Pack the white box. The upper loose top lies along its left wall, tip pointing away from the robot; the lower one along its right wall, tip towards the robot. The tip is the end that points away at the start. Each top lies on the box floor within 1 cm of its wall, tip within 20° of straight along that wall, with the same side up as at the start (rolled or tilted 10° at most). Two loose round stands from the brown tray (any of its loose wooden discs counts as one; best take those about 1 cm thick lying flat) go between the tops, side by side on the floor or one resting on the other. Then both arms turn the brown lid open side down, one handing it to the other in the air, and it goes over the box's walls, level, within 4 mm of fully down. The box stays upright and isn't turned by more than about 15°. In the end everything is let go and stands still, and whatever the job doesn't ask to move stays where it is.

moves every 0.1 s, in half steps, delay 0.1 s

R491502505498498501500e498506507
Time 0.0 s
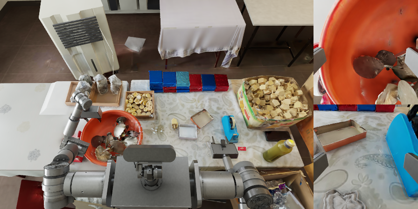C558 R599804378502540591600497500080e607775228 L386785399498600500600502498080e361764350

R466506522498496507500e497522527 L497504497
R435508544495490512500e492540555 L497504497
R402504564493484517500e490556583 L499504498
R374492578495478518500e487564610
R350480583493472517500e484564631
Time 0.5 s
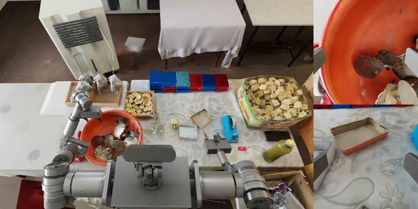C558 R583806386489545589599506509080e606783241 L386785399498600500600502498080e361764350

R337468581492466515500e484560649
R333454574494462511500e485548662
R337446560494460502500e484534668
R349440547495458497500e484518668
R370440534496460493500e486504661
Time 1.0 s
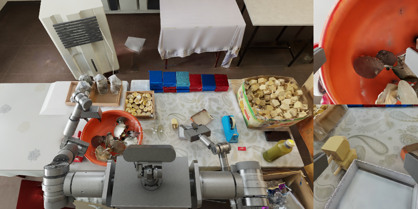C558 R543800401459552574591517539080e602794277 L386785399498600500600502498080e361764350

R395446523498466489500e489492642
R420456514499472487500e489486618
R445466511499480490500e491484590
R470478508499488493500e495488555
R487488506e497494524
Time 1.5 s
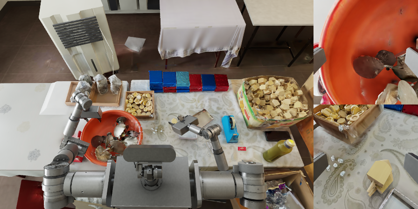C558 R522790404447559560580511559080e600793306 L386785399498600500600502498080e361764350

R494496502
hold
hold
hold
hold
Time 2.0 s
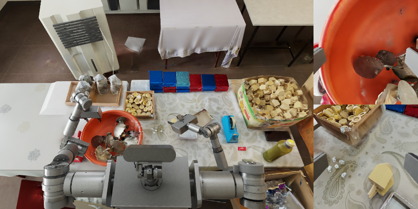C558 R521789405446560560579511560080e599793309 L386785399498600500600502498080e361764350

hold
R502506509497502500500e494500505
R508522527489510496500e480494526
R512538548475518493500e460486554
R513546560465522491500e439474580
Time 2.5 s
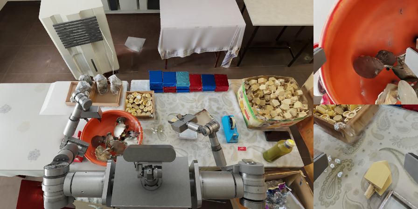C558 R522794408451565558582513555080e596791313 L386785399498600500600502498080e361764350

R510546560455526488500e426462594
R505540549450530485500e415448603
R495522531447532482500e411436605
R487506506448530479500e410426597
R484488488453528477500e414422583
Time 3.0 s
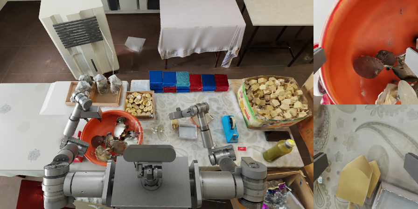C558 R526807418476592531596517522080e578780335 L386785399498600500600502498080e361764350

R485474473458526476500e422422568
R485466468463520476500e434428555
R488466471473514481500e449442539
R490474482485508489500e470466521
R492488494496502495500e488486508
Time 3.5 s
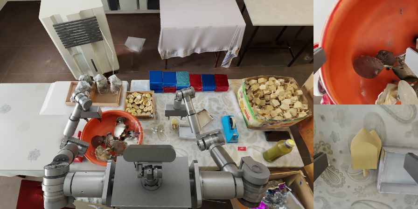C558 R525802411499600501600501499080e561764350 L386785399498600500600502498080e361764350

R497496500
hold
hold
hold
R502512499500498500472
R500524497500498500472
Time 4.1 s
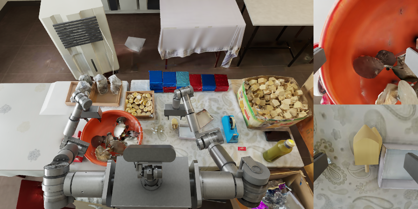C558 R524801411500600500600500498071e560763351 L386785399498600500600502498080e361764350

R502528496500498500489
R500526494500496500500
R502524496
R500520497500498500500e517508501
R500520497e518506503
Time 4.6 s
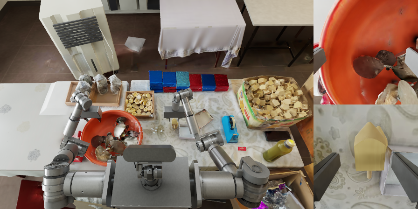C558 R523806410499600501600501501053e560765349 L386785399498600500600502498080e361764350

R507518499499496498500
R503516497
R502512499
R502506499500500500469
R500502500500500500469
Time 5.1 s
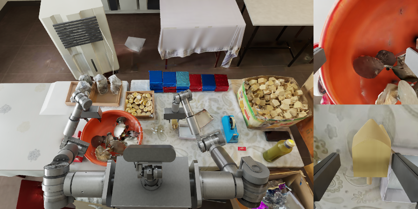C558 R523810409499600500600501503044e563766349 L386785399498600500600502498080e361764350

R500502500500500500486
R500500500500500500487
R500500500500500500487
R500500500500500500487
R500478500
R500454500
R500466503
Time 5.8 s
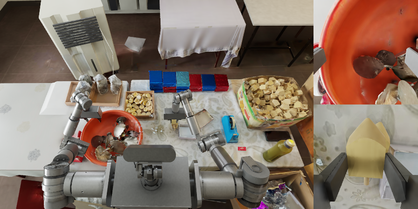C558 R524808408500600499600500503035e563766349 L386785399498600500600502498080e361764350

R500488503
hold
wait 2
R505502496501500504490e509510495
R523506480498504515490e531530481
R551510464495510525490e556554461
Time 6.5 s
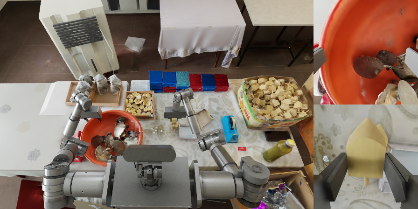C558 R524805408496600500600504503035e565766349 L386785399498600500600502498080e361764350

R575512453498514528490e576568444
R589512446501514526490e584568435
R586510449503512519490e575556437
R562506464502508511490e548536455
R528504483e521516479
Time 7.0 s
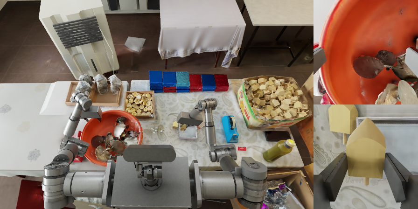C558 R541806397475597501597525494035e580780337 L386785399498600500600502498080e361764350

R507502496
hold
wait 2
R496512501
R490522501
R489526499
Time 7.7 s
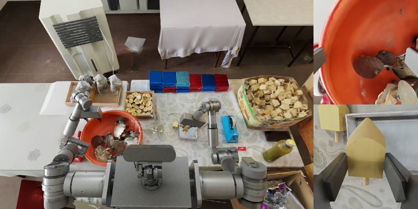C558 R543807396474596502596526493035e583782334 L386785399498600500600502498080e361764350

R489528499
R493518498
R493516498500498500490
R492520499
R490522498
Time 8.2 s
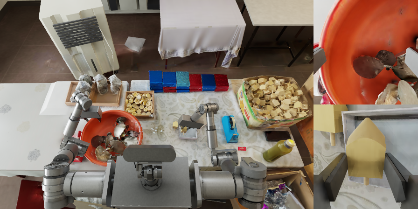C558 R541813396474596502596526493035e582783332 L386785399498600500600502498080e361764350

R490520498
R492518499
R494514500
R496508498500498500514
R499502498500498500510
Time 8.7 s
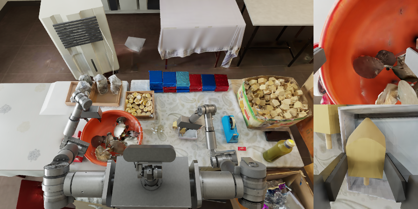C558 R539817396474597502596526494039e582784330 L386785399498600500600502498080e361764350

hold
hold
hold
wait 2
R500470500500500500509
R500440500500500500509
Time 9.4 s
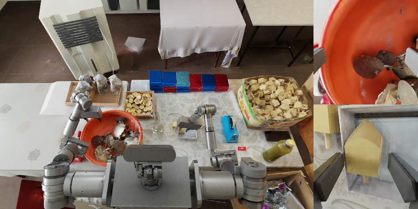C558 R540817395474597502596526494048e582784330 L386785399498600500600502498080e361764350

R497456505
R497486505
hold
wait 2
R491502508497504497500e492494509
R468510528494510487500e471476533
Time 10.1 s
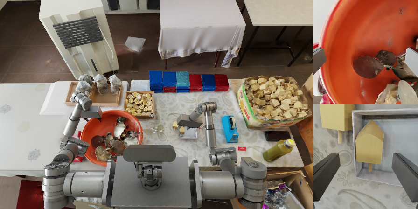C558 R539811396475597502596525494054e580781335 L386785399498600500600502498080e361764350

R446512547493516477500e449454558
R438508557495518470500e439440567
R451502553498516467500e442438561
R471496536502510475500e459454541
R486494517502504490500e483480517
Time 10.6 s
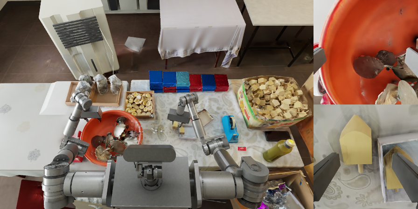C558 R528814407497600499597503477054e569771346 L386785399498600500600502498080e361764350

R497496505
hold
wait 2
R499512498500496500500
R500524497500494500500
R503530497500494500500
